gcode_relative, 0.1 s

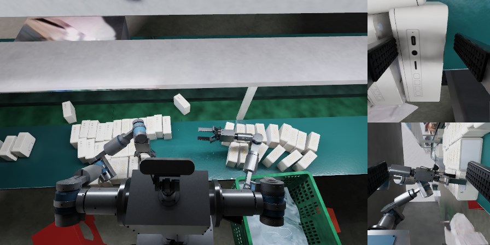R 448 -129 241, 7 100 -1, 0 -1 -100, 92. L 335 179 82, -15 0 -99, 0 -100 0, 65. Camera -185 -38 1352, 54 -1 -84, 1 -100 2

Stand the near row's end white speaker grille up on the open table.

T2 G91 G1 X0.0 Y0.5 Z-4.7 A0.0 B0.0 C0.0 S66.6
